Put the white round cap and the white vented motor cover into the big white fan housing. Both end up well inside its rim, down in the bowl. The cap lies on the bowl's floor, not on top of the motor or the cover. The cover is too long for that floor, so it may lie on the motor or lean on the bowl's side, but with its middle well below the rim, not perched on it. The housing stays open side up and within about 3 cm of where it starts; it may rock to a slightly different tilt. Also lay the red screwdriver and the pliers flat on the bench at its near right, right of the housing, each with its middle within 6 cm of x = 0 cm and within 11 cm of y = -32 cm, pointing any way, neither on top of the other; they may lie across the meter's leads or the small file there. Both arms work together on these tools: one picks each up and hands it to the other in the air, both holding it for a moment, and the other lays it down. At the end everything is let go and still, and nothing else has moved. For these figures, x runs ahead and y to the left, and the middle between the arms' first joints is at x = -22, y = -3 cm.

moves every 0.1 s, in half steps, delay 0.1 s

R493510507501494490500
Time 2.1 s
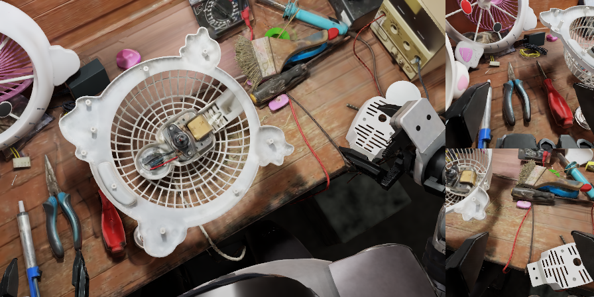C576 R546661298442558556572504570081e559646232 L437665254491529595599497511082e475640182

R488520514503488479500
R486528520506480471500
R484530520506474467500
R488530520505470465500e529482522
R490528519506468467500e531480524
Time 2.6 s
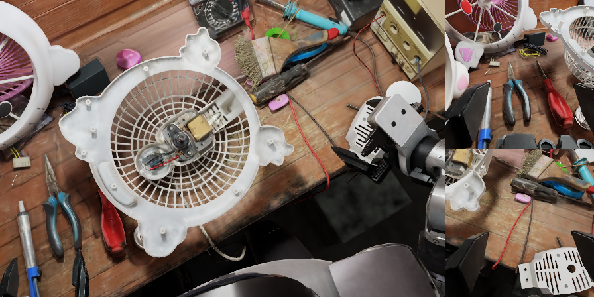C576 R544666301446567551562492578081e561645234 L437665254491529595599497511082e475640182

R494528517506466469500
R498526514504466471500
R504524514506464471500
R506522513506464471500
R508522511505464473500
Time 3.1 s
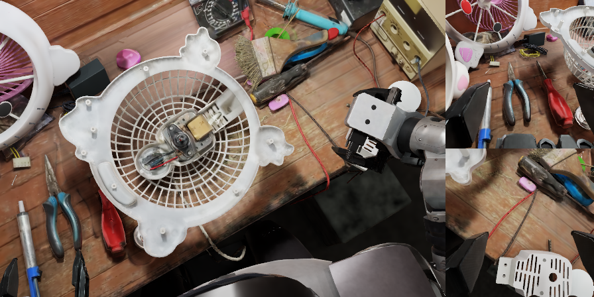C576 R544672304451578539537477590081e567641240 L437665254491529595599497511082e475640182

R509520511505464473500
R513520510505464473500
R515518510505462473500
R517516510503460475500
R517516510503460475500
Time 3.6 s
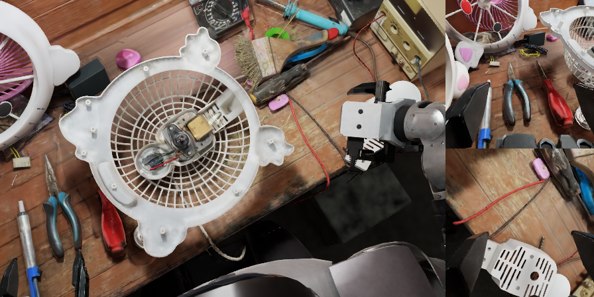C576 R546677305459586529505471596081e570637246 L437665254491529595599497511082e475640182

R519514510503462477500
R521512507503462477500
R525508507501460478500
R525506509501460478500
R527504507499460478500
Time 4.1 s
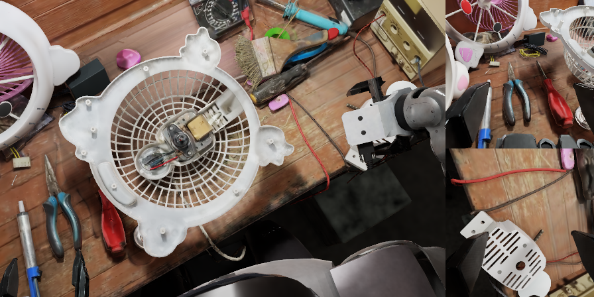C576 R551680307468593518472472592081e572633253 L437665254491529595599497511082e475640182

R527504505499460480500
R529502504497460480500
R529500504497460480500
R531496504497460478500
R531496502495462478500
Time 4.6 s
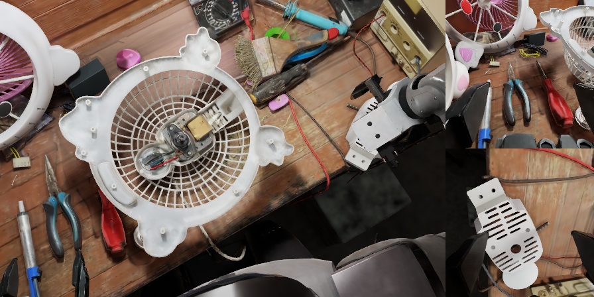C576 R556681307479597507442481579081e572629260 L437665254491529595599497511082e475640182

R523494503498474486500
R520494501496478488500
R519490504498478488500
R517488506498478488500
R515490504499484490500
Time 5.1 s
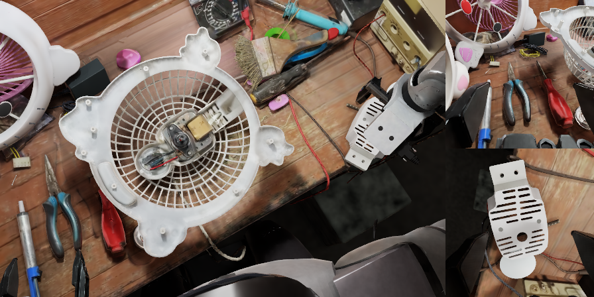C576 R561681307488599501425490565081e571626265 L437665254491529595599497511082e475640182

R515490506499486492500
R515488506499484492500
R515486506499484492500
R513488506501486492500
R511490507501492494500
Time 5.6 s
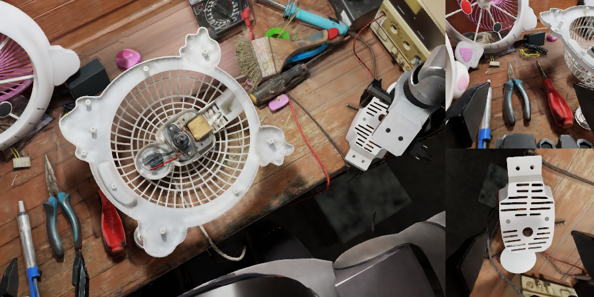C576 R563680306494600497417497555081e570624268 L437665254491529595599497511082e475640182

R507490507
R503490510
R501490510
R501490510
R501490510
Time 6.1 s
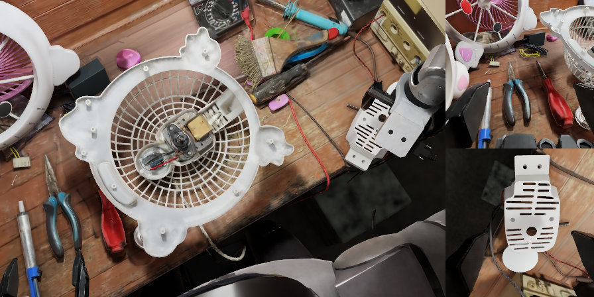C576 R564680306496600496415499553081e570624268 L437665254491529595599497511082e475640182

R499492508
R499494506
R499496504
hold
hold
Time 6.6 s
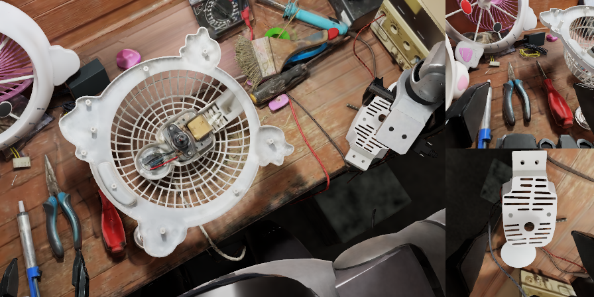C576 R564679307496600497415498553081e570624269 L437665254491529595599497511082e475640182

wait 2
R500516502498500498500
R498532502497500494500
R498546500495498493500
R500548498495498493500
R502542498497500492500
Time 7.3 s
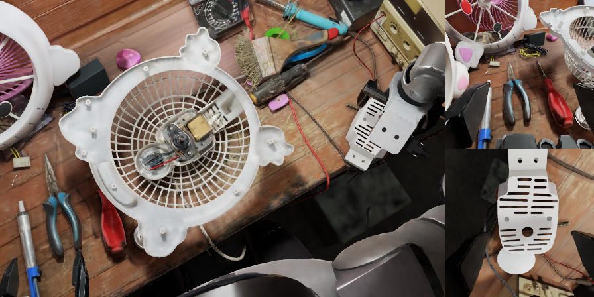C576 R563684308498600496415500553081e568626270 L437665254491529595599497511082e475640182

R503534496497500492500
R504526497
R502524498
R499522496
R499518496
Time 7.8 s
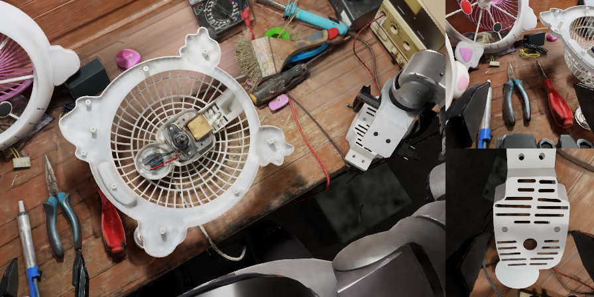C576 R563690308501600495416503554081e566628272 L437665254491529595599497511082e475640182

R500516498
R500514498
R498514498
R498514498
R498512498
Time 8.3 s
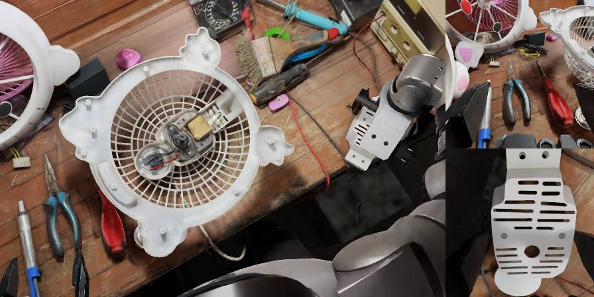C576 R564692308501600495416503554081e565629272 L437665254491529595599497511082e475640182

R499510496
R499506496
R498506498
R497506496
R499504496
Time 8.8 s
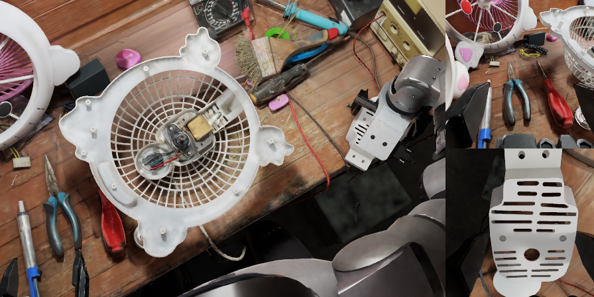C576 R564693308501600495416503554081e565629273 L437665254491529595599497511082e475640182

R498502498
hold
hold
hold
hold
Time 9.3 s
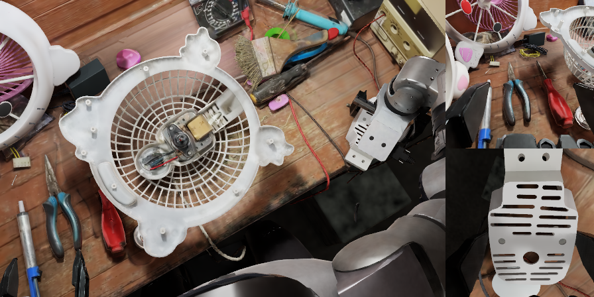C576 R563694307501600495415503553081e565629273 L437665254491529595599497511082e475639182

hold
R500500500500500500479 L487494494493500493500
R500500500500500500479 L474486485486500488500
R500500500500500500486 L459478481475498479500
R500500500500500500486 L453476478469498476500
R496484497500500500486 L456482486463498477500
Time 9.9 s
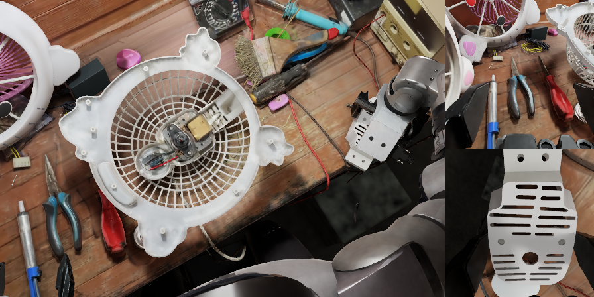C576 R563694307501600495415503553075e565629272 L433662253495540592599491510082e467637180

R489466495 L461488493461496479500
R478442489502502516490 L474500503459494483500
R472426488504504528490 L485510508458492487500
R475442491503502526490 L492512503471492492500
R462444489506504531490 L501524506469492494495
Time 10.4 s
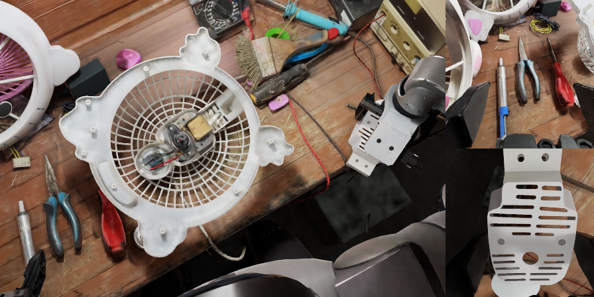C576 R561685303494600493416499555075e570627267 L427661254500565576598483514082e448632183

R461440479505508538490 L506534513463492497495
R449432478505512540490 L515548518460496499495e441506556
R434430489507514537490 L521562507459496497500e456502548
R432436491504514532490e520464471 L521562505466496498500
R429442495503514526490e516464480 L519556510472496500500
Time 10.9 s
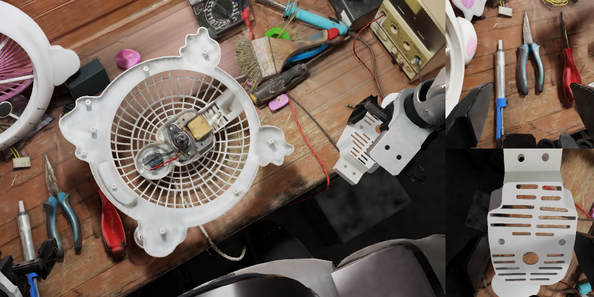C576 R552674297471596495423480560075e575623259 L429669258497582557597488521075e437634193

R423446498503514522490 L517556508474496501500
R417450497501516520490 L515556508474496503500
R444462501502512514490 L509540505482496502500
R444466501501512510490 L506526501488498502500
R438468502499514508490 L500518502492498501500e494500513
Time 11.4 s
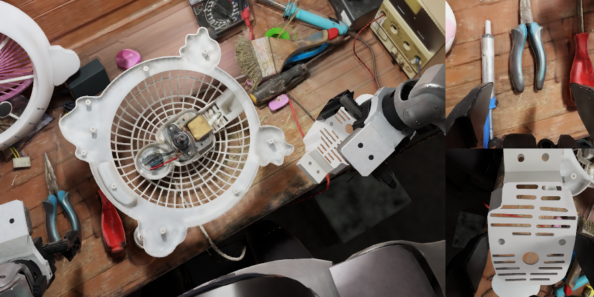C576 R538665295459591498432471567075e577618257 L433680260495590542597494524075e434637202

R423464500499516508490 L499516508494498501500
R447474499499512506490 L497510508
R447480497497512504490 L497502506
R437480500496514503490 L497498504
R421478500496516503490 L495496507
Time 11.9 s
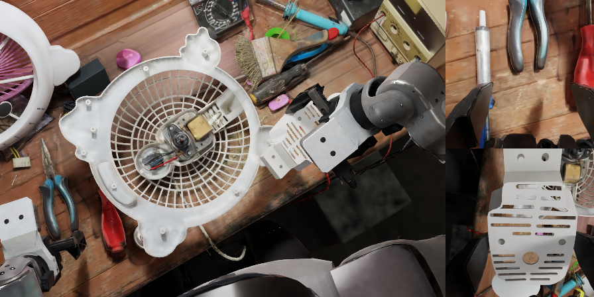C576 R524659296454589501439468573075e576618260 L434683260495592538597495524075e433638203

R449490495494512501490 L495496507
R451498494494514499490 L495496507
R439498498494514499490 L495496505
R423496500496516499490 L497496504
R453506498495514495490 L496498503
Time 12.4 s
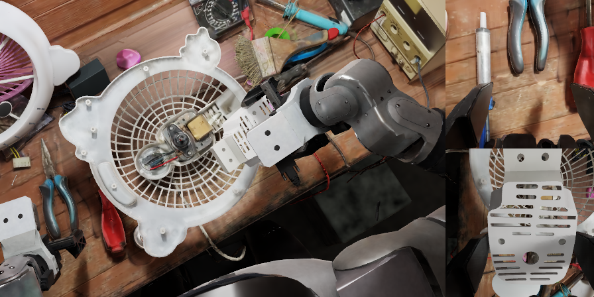C576 R508655296452588503446468578075e569620272 L434683260495592539597495525075e433638204

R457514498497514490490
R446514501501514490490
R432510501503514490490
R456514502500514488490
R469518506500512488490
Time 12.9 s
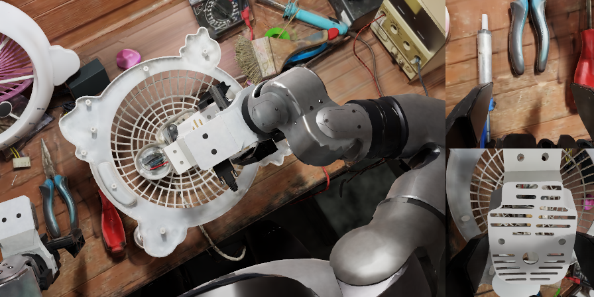C576 R494656294457590505450472582075e554623285 L433683261494592539597495525075e433638204

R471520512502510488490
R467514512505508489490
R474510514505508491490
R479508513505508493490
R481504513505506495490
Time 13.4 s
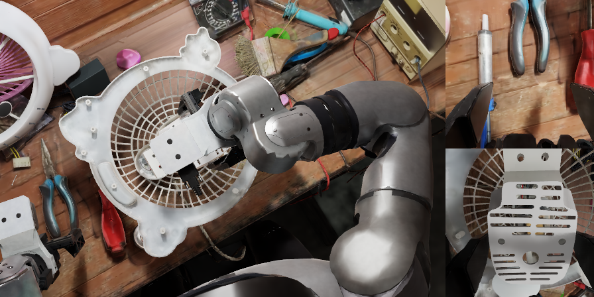C576 R488661294466594506451477584075e542623290 L433683261494592539597496525075e433638204

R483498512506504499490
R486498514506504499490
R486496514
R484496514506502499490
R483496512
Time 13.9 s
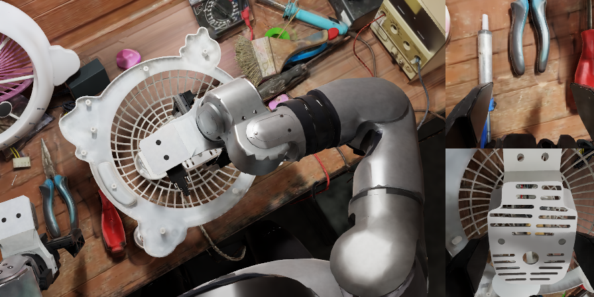C576 R486663294471595507452479585075e538623291 L433683261494592539597496525075e433638204

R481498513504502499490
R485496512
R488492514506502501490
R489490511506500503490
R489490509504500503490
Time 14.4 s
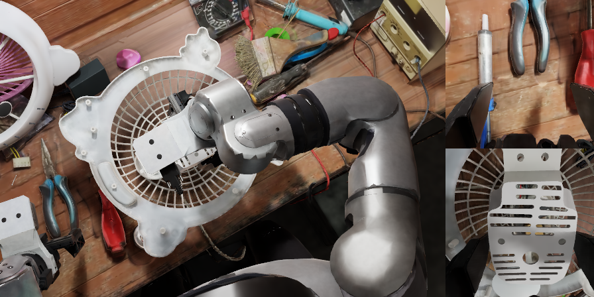C576 R485664295473596507452480586075e536623291 L433683261494592539597496525075e433638204

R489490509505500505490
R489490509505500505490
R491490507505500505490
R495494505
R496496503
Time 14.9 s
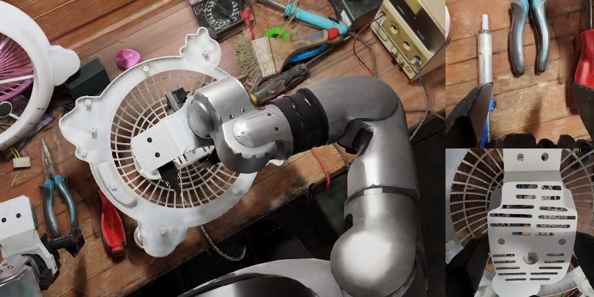C576 R484663296472596509453478585075e535623291 L433683261494592539597496525075e433638204

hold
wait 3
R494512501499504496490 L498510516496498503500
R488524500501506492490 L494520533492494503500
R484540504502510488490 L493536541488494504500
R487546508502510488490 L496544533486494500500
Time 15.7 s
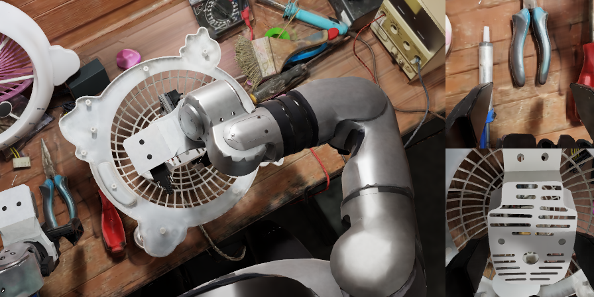C576 R481665295473596510453478586075e532624291 L432684265492592538596497527075e433640208

R489542509502510488490 L491542527488496502500
R495538509501508490490 L492540517490498503500
R499536506501506492490 L495534511494500503500
R501532506 L495528509
R501524504 L495520511
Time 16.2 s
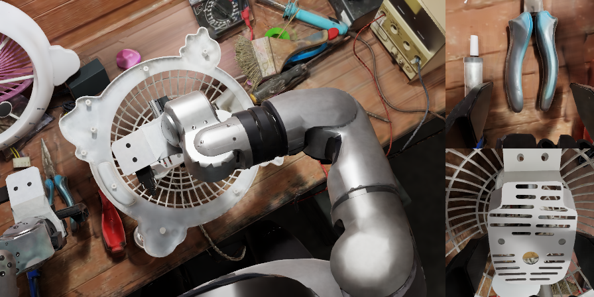C576 R478673297479597512457480588075e527627289 L431693270491594532595499530075e434643217

R501520504 L497512508
R500518502 L499508508
R502518500 L499504508
R502516500 L499504508
R502514500 L501506506
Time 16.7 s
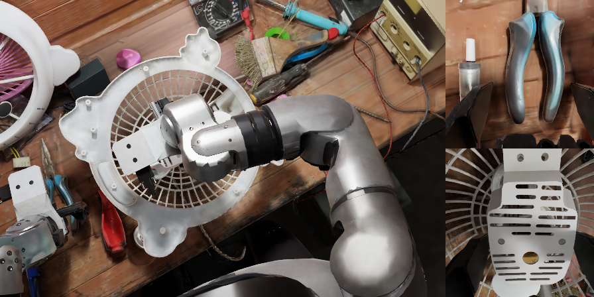C576 R478676298480597513457480588075e526629288 L431695271490594532595500530075e434644218

R500514500 L502504502
R500514500 L502504500
R502510498 L502504498
R504508497 L502504498
R503506496 L502504498
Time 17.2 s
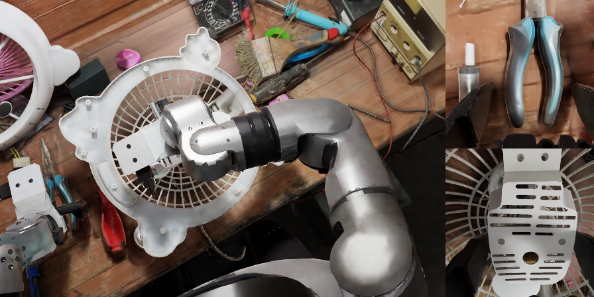C576 R478678298480597513457479588075e526630288 L430695272490594533595499530075e434644218

R503506496 L502504498
R502504498 L502504498
R501504496 L502504498
R502504498 L502504498
L502504498
L502504498
L502504498
L502504498
R500500500500502498514 L502504498498500500465
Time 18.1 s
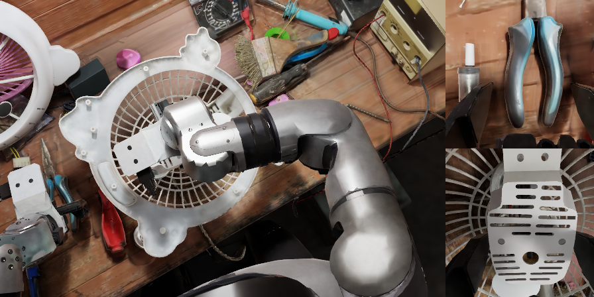C576 R478678298480597513457480588075e526630288 L430695272490594533595499530075e434644218

R500500500500502498508 L502504498498500500465
R502500500500502498506 L497504496496500503479
L499504496496500503486
L499504496496500503486
L499504496498500502486
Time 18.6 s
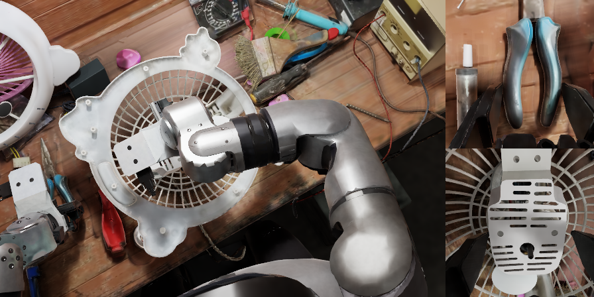C576 R478679298481597513457480588081e526630288 L431695273491594533595499530055e434644218

L499504494
L499504496
R503480496 L499484496
R507462493 L499464496498502498490
R514454498489500509500 L503436506510506487490
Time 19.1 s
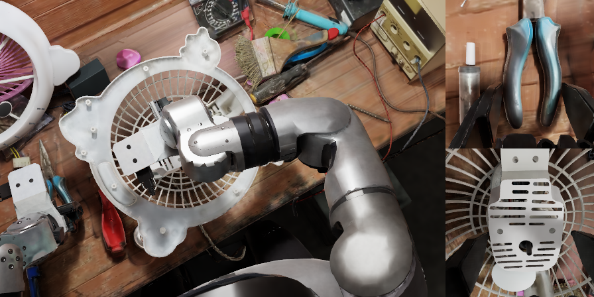C576 R478676298481597513457480588081e527630288 L430695272490594532595500531055e434643218

R521458503478502517500 L502418518523510475490
R512470502482500516500 L502434518521508479490
R504482503479500521500 L511434519525508475490
R507492507471500526500 L515428520528510470490
R512494517466506531500 L515416522534510469490
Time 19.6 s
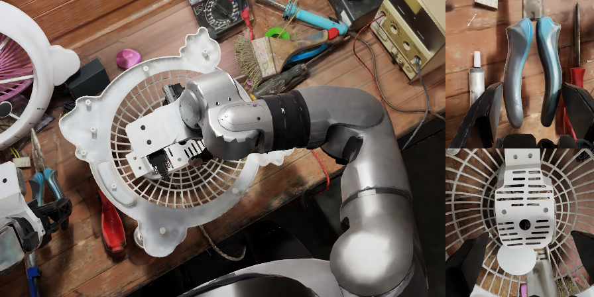C576 R482670298472596501461488591081e534628289 L431682273506590543595482525055e430638215

R508488515466506535500 L523414525536512467490
R507484509466508535500 L536420528538514467490
R509482507466508535500 L540424529538514467490
R506480503466510535500 L550432528536514469490
R506478499466512533500 L554438529536514469490
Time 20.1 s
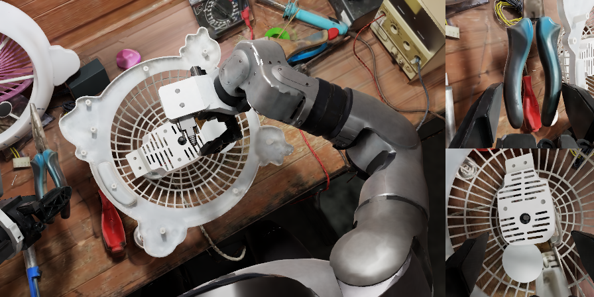C576 R485669300450584480468504595081e544632285 L438667277532573561588454509055e429636211

R505474495466514533496 L564444526538514469490
R507472493466516531500 L564448524538516469490
R505470489466516531500 L563452522537516471490
R504466487466516531500 L563456520537516473490
R502464486466518531500 L569462515537518471490
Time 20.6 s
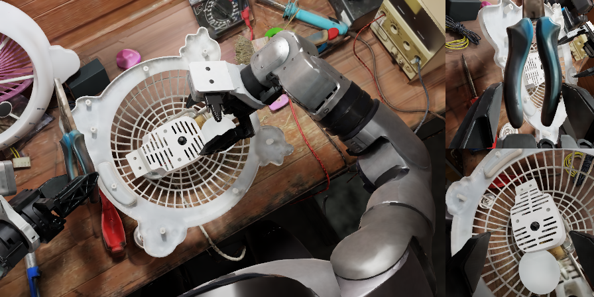C576 R487665298430564467476522594077e549636280 L451657281554545571574434486055e433641210

R502460484466518531500 L570466513535520471490
R502458484463516529494 L570468511535520471490
R500454484463516527494 L572470509534520469490
R502454486461514527495 L573472505534522469490
R504454487461514527500e516506484 L573474505532522470490
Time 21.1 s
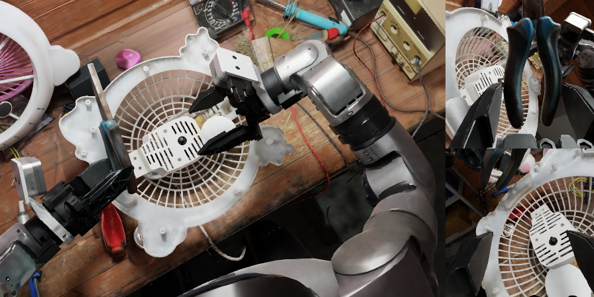C576 R487657295415539464482542589072e551639276 L466651284570513571554425460055e441648210

R503468492474508520500e513500490 L549484502522514481490
R505472493476508515500 L547486502520514481490
R505474495476508515500 L546486500522514481490
R508474497474508516500 L550486499521516479490
R504480497481506513500 L534488500515510488490
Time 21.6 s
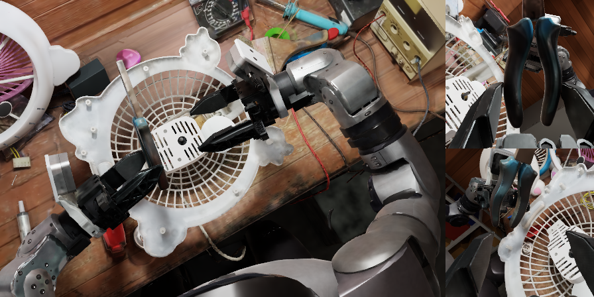C576 R488650294408520465481556580070e553640273 L476649284576490564536426444055e447652212

R508480499479506511500 L528488500513510490490
R508480497478504513500 L526488499513508490490
R508478499478504513500 L526488499513508490490
R508482499479504513500 L524488499511508491490
R506488497487504508500 L518490498507508493490
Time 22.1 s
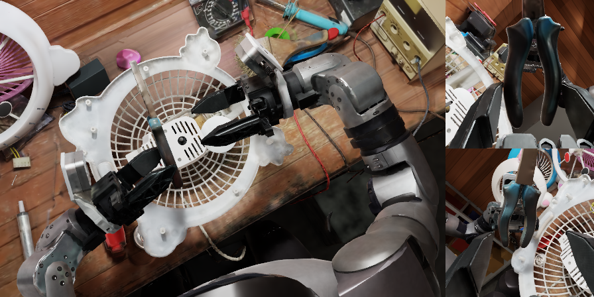C576 R489646294406507467479565573070e553641272 L481649285578480560529428438055e449654214

R506490497489502508500 L514490498505506495490
R506490497489502508500 L512490498506504497490
R506488497487502510500 L510488499506504497490
R508488499485502510500 L510488497506504497490
R508488499485502508500e510496499 L510488497504504497490
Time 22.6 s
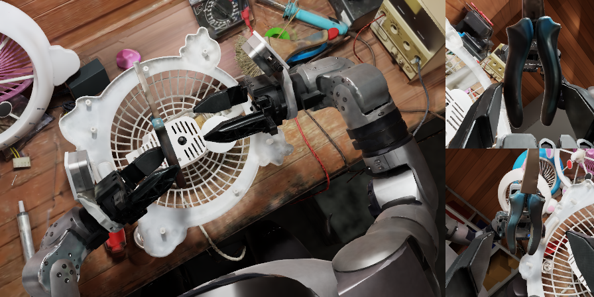C576 R489644294405500469477569569070e553642271 L481649285578478559528428437055e450654214

R506492499489500506500e510494499 L508490497
R504496497492500503500 L506492499
L502496500
hold
hold
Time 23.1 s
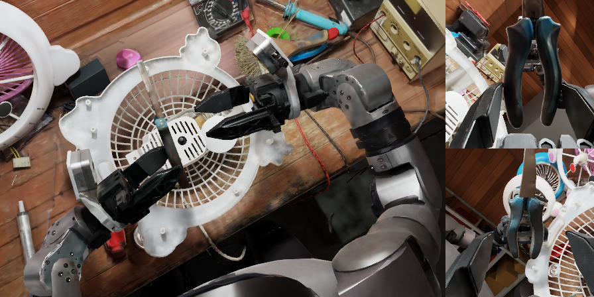C576 R490642294405496469476572565070e554641272 L482648284579477557526429435055e450654215

hold
hold
hold
hold
hold
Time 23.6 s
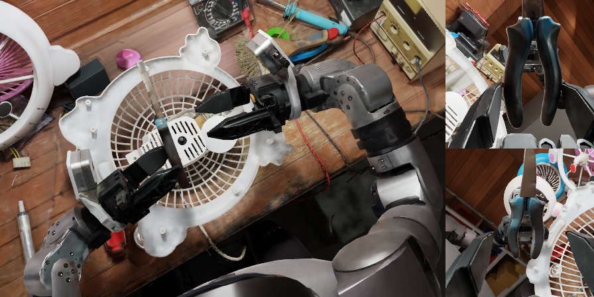C576 R490642294405495469475572565070e554641271 L482647284579477557526429435055e450654215

R485500494
R472500488500502498500
R455498480
R447496477499502496500
R451496482
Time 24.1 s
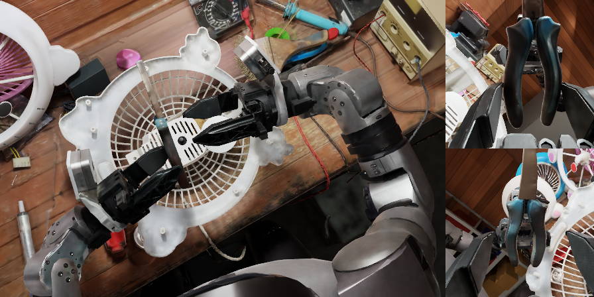C576 R485643292404496471477573565070e552643271 L482647284579477557526429435055e450654215

R458494485
R470496490
R479498491
R489498493500498500464
R493498495500498500464
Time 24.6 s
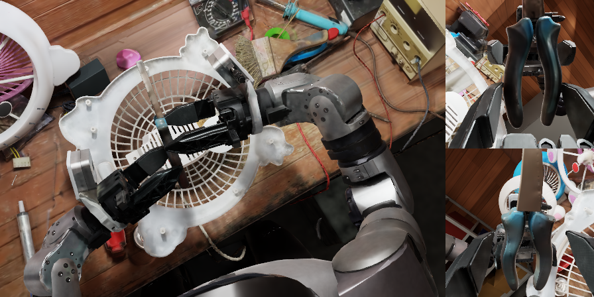C576 R478642290404498472479573565063e547646270 L482647284579477557526429435055e450654215

R495498495500498500479
R496498497500498500484
R496498497500498500485
R496500497500498500485
R497500496
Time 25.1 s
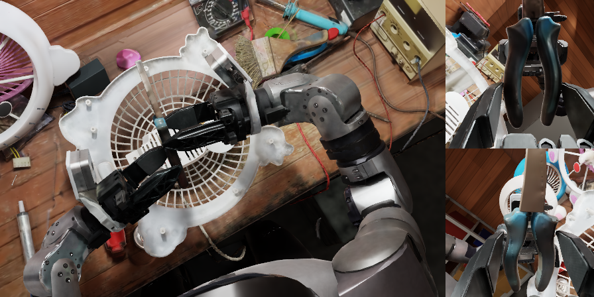C576 R477642290404497471479573565051e547646270 L482648285578477558526429435055e450654215

hold
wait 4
L504500499500502500519
L504500499500502500519
L502502502500500500513
R503496504 L498504502
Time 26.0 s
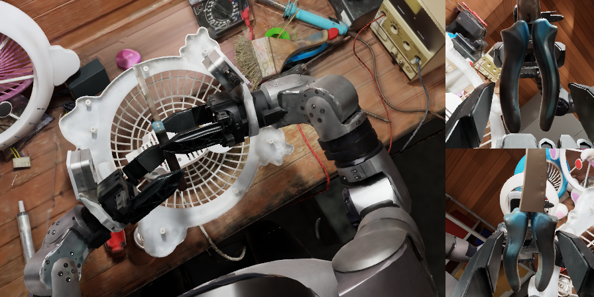C576 R477643289405498470478574564051e547646271 L483647284579475556525429434072e450654215

R503496504 L498504502
R503496504 L498504502
L498504502
R517500508505498495490 L483502494
R534502514509496491490 L468502488
R542512531515498478490 L452500476489492509500
